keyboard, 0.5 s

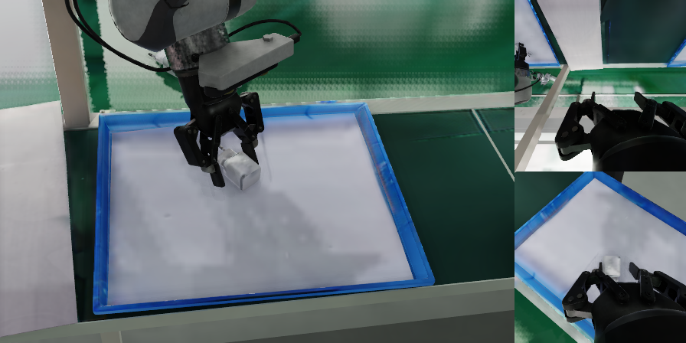R 21 681 651, 33 86 -39, -71 -5 -71, 64. L -496 302 519, -8 87 49, -99 0 -16, 88. Camera 706, 6 72 69, 100 -8 0

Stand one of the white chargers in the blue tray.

R> f1 k4 l4 x1
